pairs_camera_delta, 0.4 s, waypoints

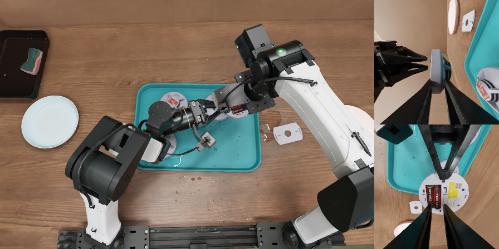R 155 -63 692, -3 19 98, -32 -93 17, 23. L 96 -48 725, 94 -31 11, -4 22 98, 23. Camera 809, -1 -33 -94

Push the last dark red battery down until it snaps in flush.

R: position x=+3 y=-5 z=-13 rotation rx=+2.1 ry=-1.1 rz=-0.3 grip=-1 | L: position x=+0 y=+0 z=+0 rotation rx=+0.0 ry=+0.0 rz=-0.1 grip=-23
